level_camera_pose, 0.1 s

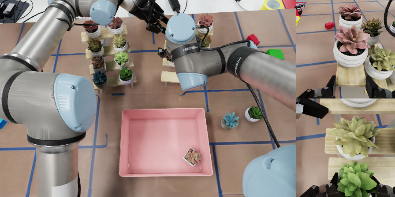R 84 668 482, 5 93 37, 99 0 -15, 50. L 54 624 614, 76 64 -11, -14 0 -99, 51. Camera 802, -4 91 41, 100 4 0
R521667370505593537599500485050 L514656404576564489486500401051

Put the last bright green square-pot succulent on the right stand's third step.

R521670374505593537599500485011 L514656404576564489486500401011
